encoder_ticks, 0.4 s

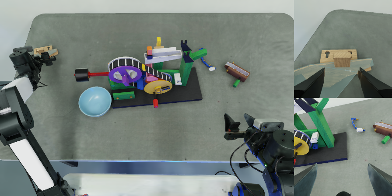R joints -3 26 31 -30 -17 10, 241 -267 201, 86 24 -44, 12 -95 -28, 69. L joints 21 126 82 17 7 3, 570 509 66, 85 21 -49, 24 -97 0, 48. Camera -2 7 851, 43 2 -90, 2 -100 -1
2010,2342,2400,1705,1850,2162,69,2286,3479,2976,2239,2131,2085,48

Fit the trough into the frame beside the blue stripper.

2010,2342,2400,1705,1850,2162,70,2283,3520,3021,2235,2126,2083,50
